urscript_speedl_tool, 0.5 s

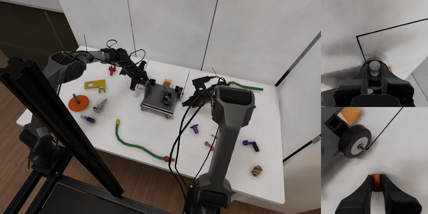R 157 777 573, -26 86 43, 92 9 38, 20. L -74 761 687, 52 85 7, 34 -28 90, 20. Camera 799, 0 82 57, 100 0 0

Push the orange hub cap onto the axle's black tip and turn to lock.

speedl(in_tool([0.000, 0.000, 0.000, 0.00, 0.00, 0.00]), a=5) # right
rq_move(255) # right
speedl(in_tool([0.000, 0.000, 0.000, 0.00, 0.00, 0.00]), a=5) # left
rq_move(255) # left
